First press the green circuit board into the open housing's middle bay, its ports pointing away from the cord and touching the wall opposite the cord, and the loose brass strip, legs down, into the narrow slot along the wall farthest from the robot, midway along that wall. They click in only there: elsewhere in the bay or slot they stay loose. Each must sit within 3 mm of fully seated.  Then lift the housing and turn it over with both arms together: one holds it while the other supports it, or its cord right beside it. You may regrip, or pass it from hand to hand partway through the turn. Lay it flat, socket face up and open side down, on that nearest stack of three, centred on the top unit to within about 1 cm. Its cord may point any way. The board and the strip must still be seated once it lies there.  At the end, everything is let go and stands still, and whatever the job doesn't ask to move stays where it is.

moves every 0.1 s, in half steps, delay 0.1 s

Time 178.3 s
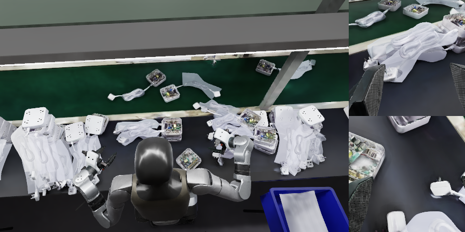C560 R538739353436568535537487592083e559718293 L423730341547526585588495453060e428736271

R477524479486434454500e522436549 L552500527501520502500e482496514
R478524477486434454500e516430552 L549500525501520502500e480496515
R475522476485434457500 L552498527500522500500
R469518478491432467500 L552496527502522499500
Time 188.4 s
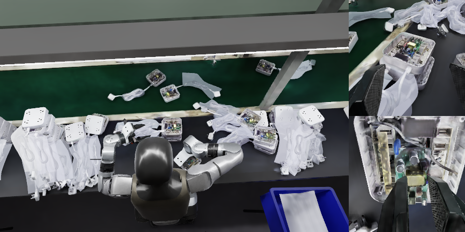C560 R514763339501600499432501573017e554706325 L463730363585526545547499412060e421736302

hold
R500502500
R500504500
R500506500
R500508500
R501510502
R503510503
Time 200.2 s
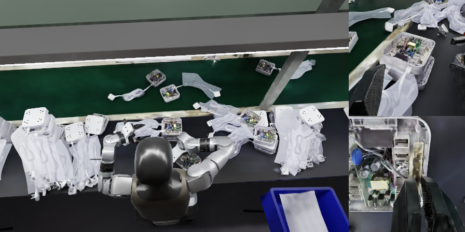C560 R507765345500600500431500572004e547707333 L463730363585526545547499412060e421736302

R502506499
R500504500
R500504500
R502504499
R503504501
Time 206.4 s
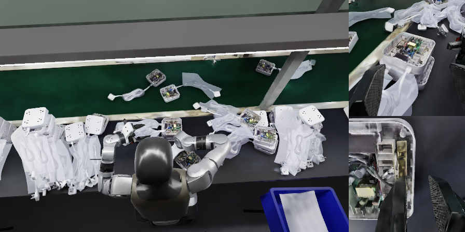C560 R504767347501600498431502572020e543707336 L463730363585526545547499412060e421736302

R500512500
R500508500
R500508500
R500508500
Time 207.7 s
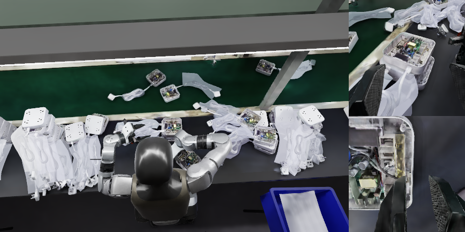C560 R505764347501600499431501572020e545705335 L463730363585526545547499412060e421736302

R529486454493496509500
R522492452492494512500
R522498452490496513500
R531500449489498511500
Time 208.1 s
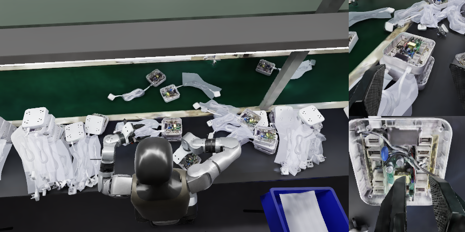C560 R511761340496600495431501572020e552702329 L463730363585526545547499412060e421736302

R512500465493496509500
R508502471494496507500
R510504472494498507500
R517504472493500505500
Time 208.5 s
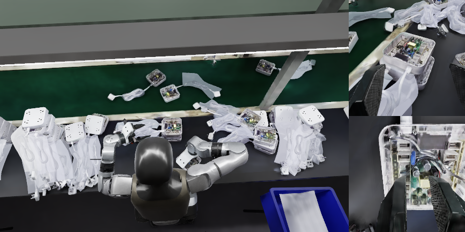C560 R515761334492599492431500572020e557698323 L463730363585526545547499412060e421736302

R512504476493498505500
R508504477495498504500
R509504479495498504500
R509504479494500502500
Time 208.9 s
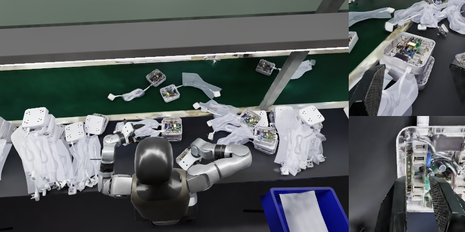C560 R518761331490599490431500572020e559696319 L463730363585526545547499412060e421736302

R510506477493500503500
R508506477493500503500
R506504483
R502504488
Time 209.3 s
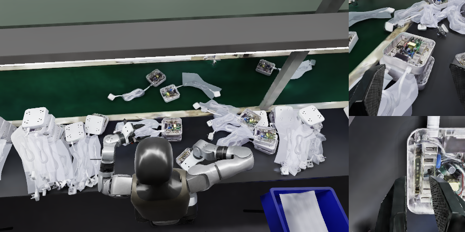C560 R519762329488599489430499572020e560694316 L463730363585526545547499412060e421736302

R503504490
R503504490
R503506490
R503504492
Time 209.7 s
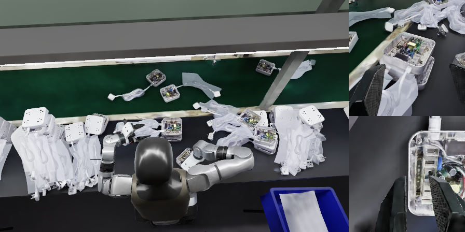C560 R519762329487599488430500571020e560694316 L463730363585526545547499412060e421736302

R503502497
hold
hold
R501506497
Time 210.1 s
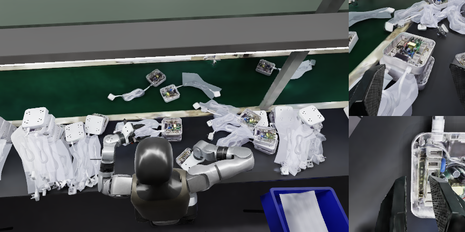C560 R519762328488598487430500572020e560694316 L463730363585526545547499412060e421736302

R503512497
R502514499
R501514502
R499516503
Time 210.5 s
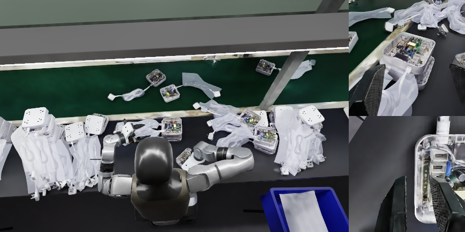C560 R519764327487598486431501572020e560695316 L463730363585526545547499412060e421736302

R501512504
R501508504504498499490
R501506504504498499490
R499508503502498499492
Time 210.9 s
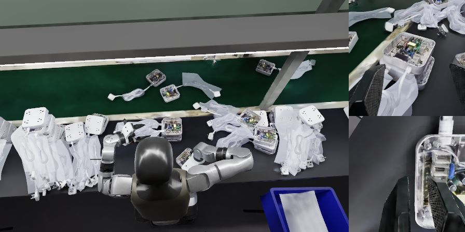C560 R520766327488598486431501572014e560697317 L463730363585526545547499412060e421736302

R499508503
R500508504
R499508503
R499504503502498499494
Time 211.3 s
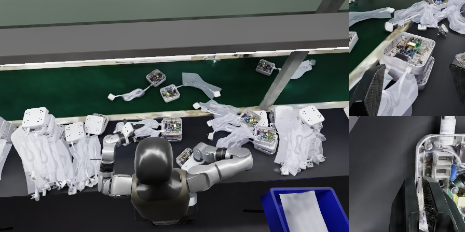C560 R519767327488598486431501572006e560697317 L463730363585526545547499412060e421736302

R501502502502498499494
hold
hold
hold
hold
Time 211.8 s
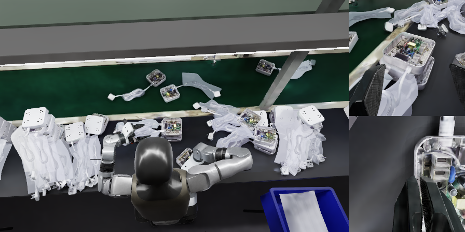C560 R519767327487598487430501572003e560698317 L463730363585526545547499412060e421736302

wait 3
R503492503
R505480502
R521468520509508505498 L515496494493500494494
R530458537514516514498 L528492489485502491495
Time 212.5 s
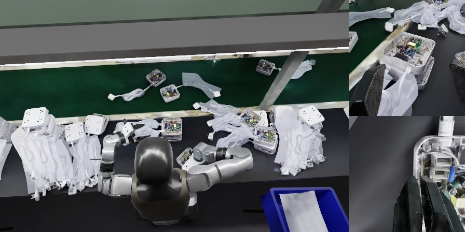C560 R521766328488599488430501572003e560696316 L463730363585526546547499412059e422736303

R526456548522520521498 L540490482480504489500
R516456552528522526498 L543492478478504487500
R516462556538524524498 L545494478476504488500
R516464560547524520498 L545492478476504488500
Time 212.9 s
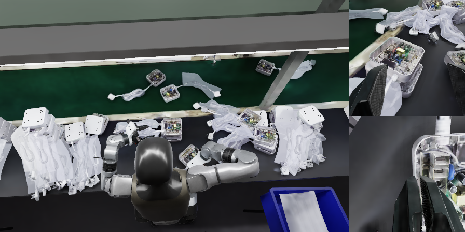C560 R522759329473596494436487576003e561686308 L469728361587524543547487413056e424737305

R516468560550524517497 L545494478476504488500
R519470559553524513496 L544494476476504488500
R519472559555526514496 L541494479476504488500
R519472559555526514495 L541492479477504490500
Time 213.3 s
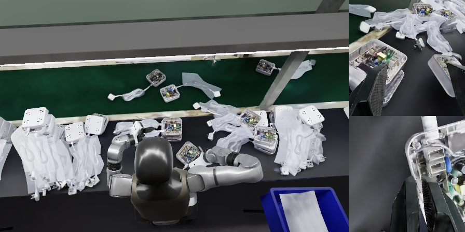C560 R520755331458590514447463576006e560680302 L477726358589523539544471415056e430739309

R519474559555524514495 L540494477477504490500
R519474559555524512494 L540494477475504491500
R526480554543522504494 L527498482483504494500
R525482552540522503494 L529492475485508491500
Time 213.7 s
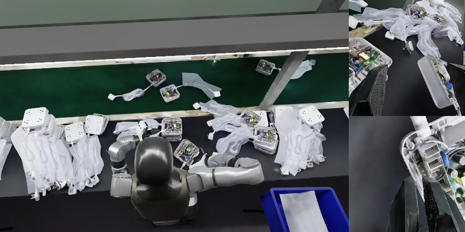C560 R518752333448578535459442570007e559677300 L483725356590523537543459420056e435739313

R523482551540522503493 L529494482485504491500
R523482551543520504493 L531494481485506489500
R526484548534518499493 L522494485491506493500
R525484546532516498493 L518496486491506495500
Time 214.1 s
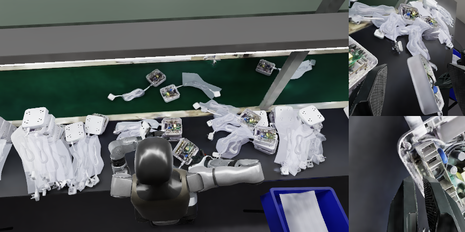C560 R516751335445569546468431565008e560679300 L487724354592521534540451423056e435739313

R524484544532516498492 L518496486492506497500e489496500
R522484543532516500492 L520496485491506495500e485496500
R522484543532516498492 L521494487493506492500
R521482541532514498492 L521494487491506493500
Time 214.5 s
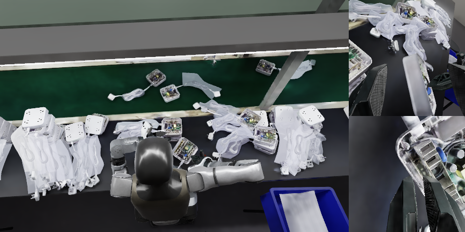C560 R515751336444564552473426562009e561681301 L489723353592521533539448424056e434739313

R520482539530514499492 L517496489491504495500
R520482539530512499492 L516496487491506495500e480494497
R521482537526512496492 L513496490496504495500e479494496
R523482536524510495492 L510498492496504495500
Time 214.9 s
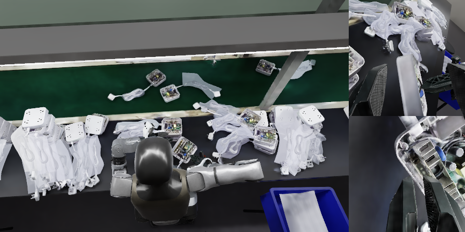C560 R515751338444559558477421557009e561683302 L491723353592521532538445426056e433738313

R522484528517508495492 L510496492498504494500
R496494501 L506498493
R496494501 L506500493
R498496501 L504500494
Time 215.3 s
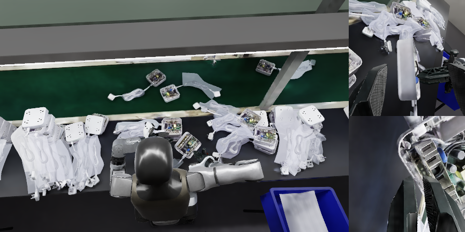C560 R519750342449555566476417551008e561683302 L491723352593520531537443426056e432738313

L505500496
L503500497
hold
hold
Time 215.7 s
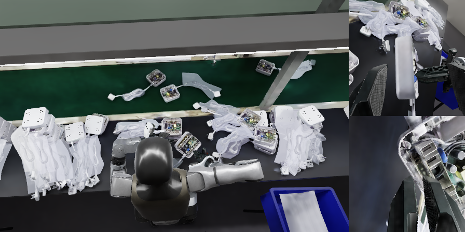C560 R518749342449554567477417550008e561683302 L492723352593519530536443426056e432738312

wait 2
R499500498497504503493 L493510494501494493500
R497500499495508509493 L485518489502488484500
R497500499494510511493 L477522490505482481500
R495502498494510513493 L476518494507480480500e493516412
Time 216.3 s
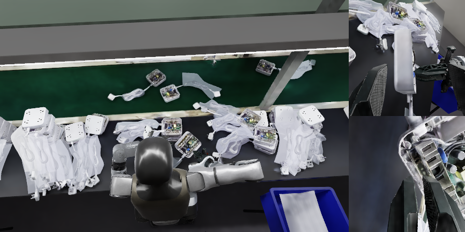C560 R518749342450554567481417552008e561683302 L491726349593514533534439428056e433741306

R495500498497506508493 L485508500508488488500e491506445
R497500497497506508493 L491506495508492488500
R497502497497508508493 L491508493506492487500
R497502497497508508493 L488514492504490488500
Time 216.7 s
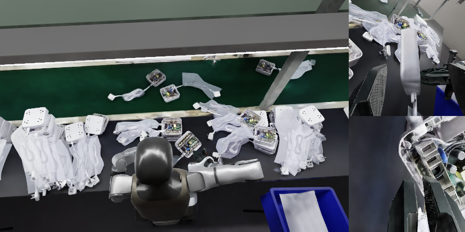C560 R518749342450553568487417555008e562683303 L488729348591504541534437430056e432743294

R497502499498504505493 L494506496506494493500
R499500498497504503493 L496504495504494494500
R497500499498502505493 L497506493501496493500
R497500499498504505493 L497506493501496493500
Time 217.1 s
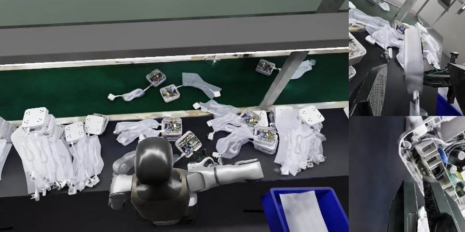C560 R518749342451552569491418556008e562684303 L486730347589499545534437431056e433743287

R497500497498502505493 L495506493503496492500
R499502498497504503493 L496510495501494493500
R499502498497504503493 L496510495500494494500
L498506494
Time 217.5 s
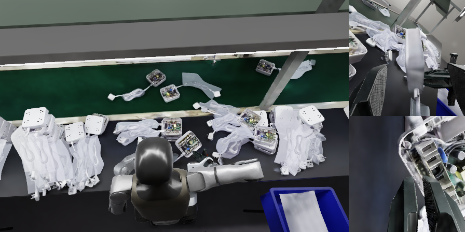C560 R517749342451552570494418557008e562684303 L485732347587494548534436431056e434743283

L499504496
hold
L501504497
L501502497
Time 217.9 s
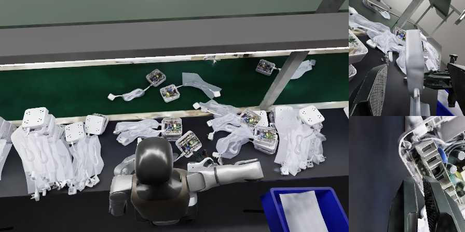C560 R517749342451552570495418558008e562684303 L484732346587493549534436431056e435743282

L501502497
L501502497
L501502497
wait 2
L522508502496502495494
L541514505493502492494
L547518509491502493500
L541514510495502498493
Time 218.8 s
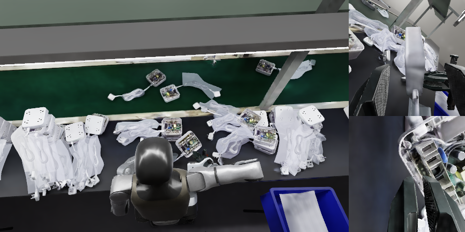C560 R517749341451552570496419558008e562684303 L488734347587492549531432433050e437743282

L533510508497502499494
L529506508
L525502507
L519500505
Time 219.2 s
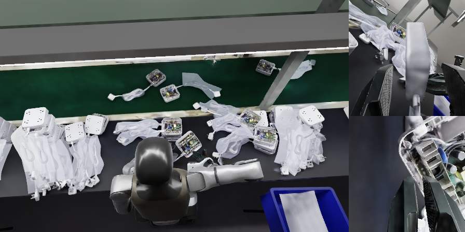C560 R517749341451552570496419558008e562684303 L494736348587493548530430435045e440744284

L512500504
L510498504
L511498506
L513496506
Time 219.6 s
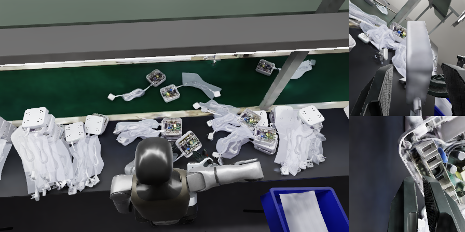C560 R517749341451552570496419558008e562684303 L496736348587493548530430435045e442745285

L515498505
L512496504
L508496503
L506496504
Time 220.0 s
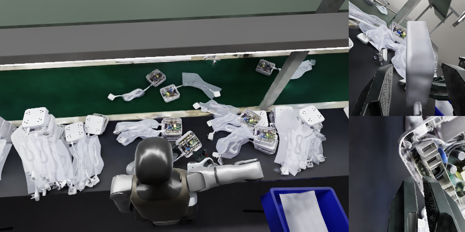C560 R517749341451552570496419558008e562684303 L497736349587493548530430435045e443745285

L505496502504500499464
L505496502504500499464
L503496501502500499478
L503496501500500500482
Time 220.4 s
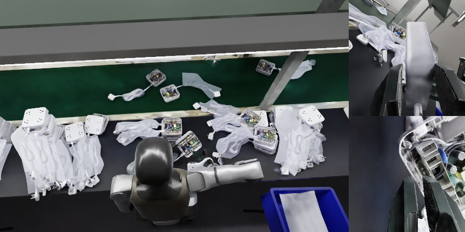C560 R517749341451552570496419558008e562684303 L498736349587493548530431434027e443745286

L503496501500500500482
L500496500502500499482
hold
hold
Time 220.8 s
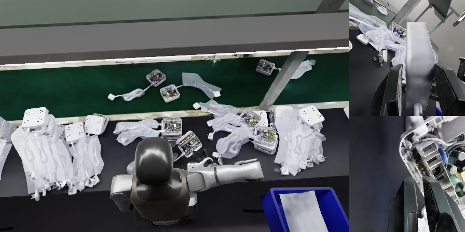C560 R517749341451552570496419558008e562685303 L498736349587493548531431434027e443745286

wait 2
R492498507512500513493 L501488502513500510490
R489496515522502521493 L500480506523502521490
R489496520531502529493 L503474507529504529490
R489494522533502528493 L503474507529504529490
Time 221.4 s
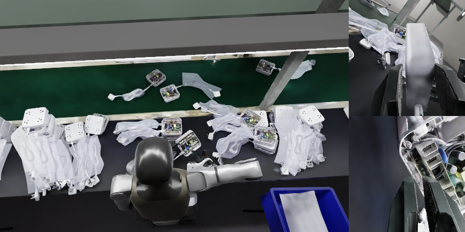C560 R516749343448542574504414551007e563689305 L498734350588495547535440428027e441745288

R487494522533500528493 L502476506529502529490
R488492524532502526493 L502476506531502529490
R487490527535502527493 L503476507531502529490
R487490527535502527493 L501476508532502530490
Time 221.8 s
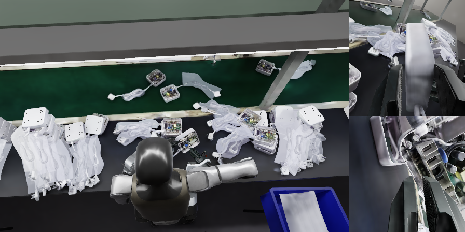C560 R513749347444518581521409535007e562700309 L499729351589502545542461418027e438744295

R485488528535502527493 L501478508532502530490
R485488528536502524493 L501480508532500530490
R485488528534502525493 L499482509529500529490
R486486529534500525493 L499482509529500529490
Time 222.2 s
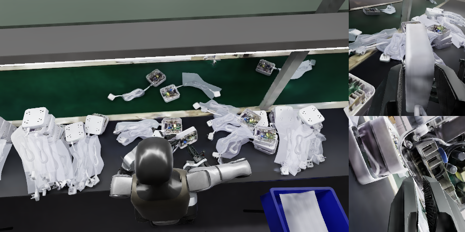C560 R510747352446491583539409516007e560711311 L500725352589510544545486412027e435742304

R484484530534500525493e473558498 L499484509529500529490
R485482532536502524493e470558495 L499484509532500530490
R486480534538504526493 L498484512532500530490
R485476536538502524493 L497482514532500530490
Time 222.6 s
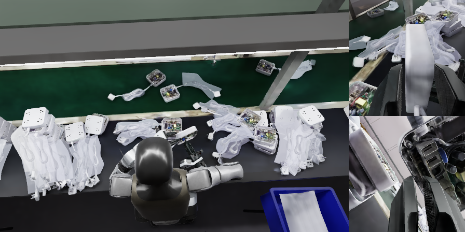C560 R506745356451466580555417499007e555721312 L500722353588518545543511411027e433739312

R493484525525502514514 L496490512518498519490
R499492513514500503507e488514498 L496496510507498508490
R500500500500500500500 L500500500500500500490
R500500500500500500500 L500500500500500500490
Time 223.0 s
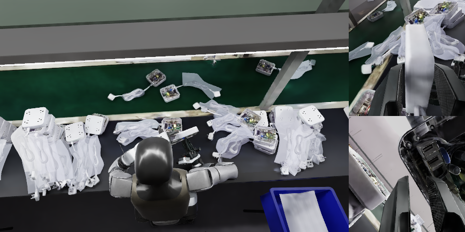C560 R506743359454454576564423492015e551725313 L502720351588521543538524411027e432735318

R494504500
R500502506 L495500509
R500502506 L494500511
R500502506 L494500511
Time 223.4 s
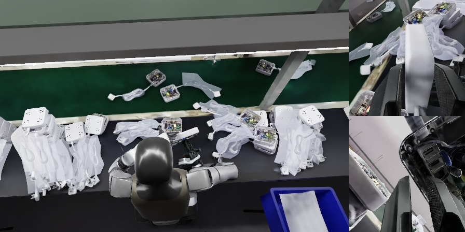C560 R505743358455454576565425493014e551725313 L502720351588521542537525411027e432735318

R500502506498502494500 L489498520
R500502506495502493500 L485494528
R500500504491502493500 L482490540
R501498502491502493500e516492476 L477484550
R514498488480500489500e533474463 L473490561517494504490
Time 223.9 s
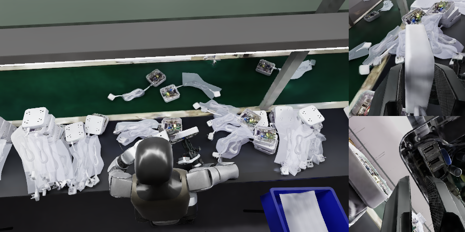C560 R505744359454460579562421496014e554723312 L501720353589523540534524409027e430734318

R526494479472498483500 L470496566533494508490
R534486473479492474500 L471506568544494513490
R540490471484490470500 L475514562545494514490
R550492469488488466500 L475516555545494514490
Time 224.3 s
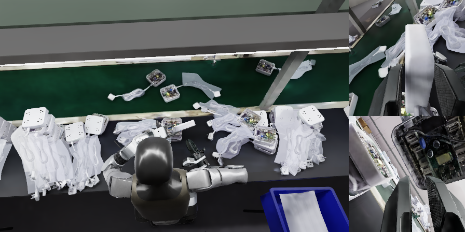C560 R511743356449476583550414506014e559715307 L498720361588520543533540415027e425731318

R556494467489486463500 L476512548546496514490
R561494465490484465500 L478510537546496514490
R566494467490484465500 L480510530546496514490
R548498474493488477500 L483504522533494508490
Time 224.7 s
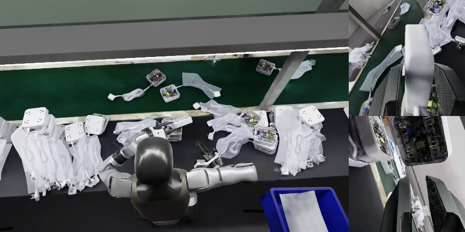C560 R523741351440493580529405513014e563701305 L496725367587516547528562427027e422730316

R551498477493490477500 L485502517532490511490
R564498476492490475500 L489502511534484514490
R556498479493492477500 L489500511529486512490
R529502486493496488500 L492500507531484513490
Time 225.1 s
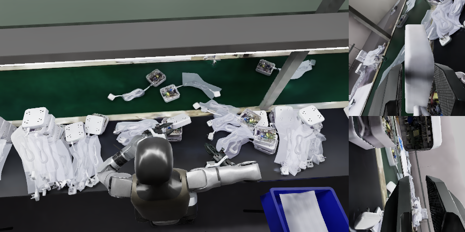C560 R533740348435504576514402517014e563693304 L495728367584515552524576439027e421731314

R511504491496498495500 L491504510536480515490
R508504493 L493508505542478520490
R506504493 L494510507543476521490
R506504493 L493512505543476521490
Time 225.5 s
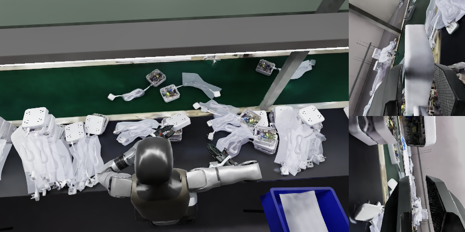C560 R534740348434506575512402518014e563692304 L496732366579513560519587455027e421732312

R506504493 L492512507543476521490
R504504494 L488516507545478521490
R503502497 L485518510545480521490
L485512510532486515490
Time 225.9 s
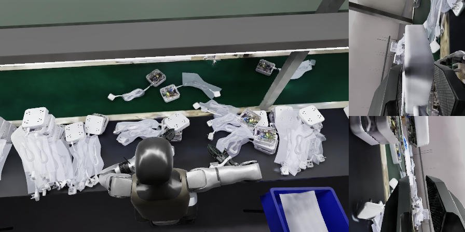C560 R535740347434507575511402519014e563691304 L496737364571509570511597477027e423735310

L484508513524490512490e503508486
L483504511520492507490e501506487
L482504514520492507490
L481496516519492505490
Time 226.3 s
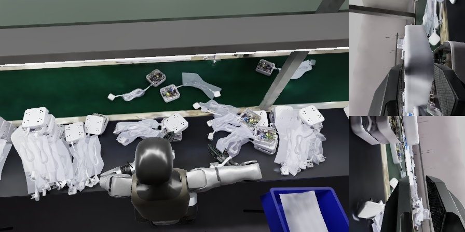C560 R535740347434507575511402519014e563691304 L495742364568507573504599487027e424736308

L484498513517494506490
L485500510515494505490
L485500510515494505490
L485498510513494506490
